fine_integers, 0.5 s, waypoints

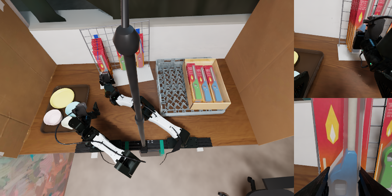R 500 264 175, 97 17 19, 17 -98 1, 36. L 223 337 200, 99 6 -13, 7 -99 12, 91. Camera -186 -19 976, 49 -1 -87, -4 -100 -1
50007,26383,17536,-19190,-1803,-23196,3595,22258,33712,19995,23236,2090,20397,9100

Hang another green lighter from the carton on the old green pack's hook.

49987,26349,17767,-19218,-1707,-23256,5026,22260,33684,19970,23240,2065,20377,9100
